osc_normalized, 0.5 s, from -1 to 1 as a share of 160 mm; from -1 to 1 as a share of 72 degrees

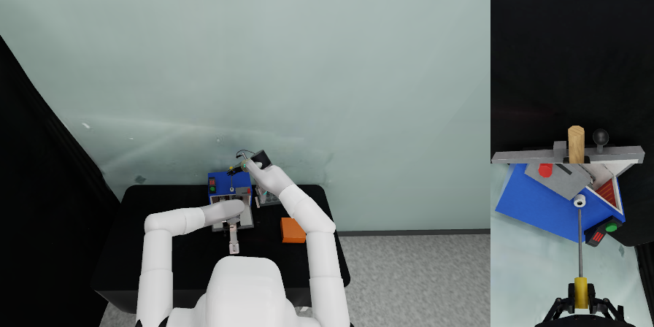R 668 79 327, 45 51 -74, -75 66 -1, 16. L 513 74 58, 22 4 -98, -16 99 0, 18. Camera -103 12 1194, 69 0 -73, 3 -100 2

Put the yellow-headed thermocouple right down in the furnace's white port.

[0.000, 0.000, 0.000, 0.000, 0.000, 0.000, 1.00, -0.188, 0.700, 0.117, -0.004, 0.007, 0.052, 1.00]
